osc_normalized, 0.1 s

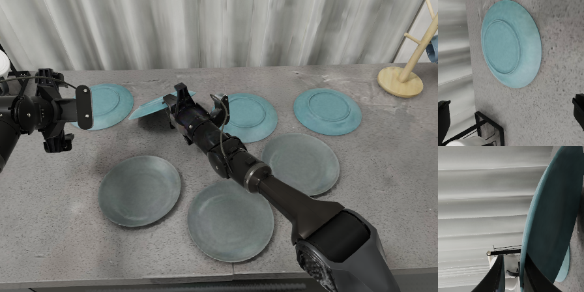R 568 86 126, 82 56 -11, -10 -6 -99, 14. L 521 308 151, 73 4 -68, -68 -4 -73, 98. Camera 13 -5 657, 62 -2 -78, -3 -100 0

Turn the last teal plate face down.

[-0.016, -0.010, -0.038, -0.038, 0.066, -0.002, -0.14, 0.000, 0.000, 0.000, 0.000, 0.000, 0.000, -1.00]
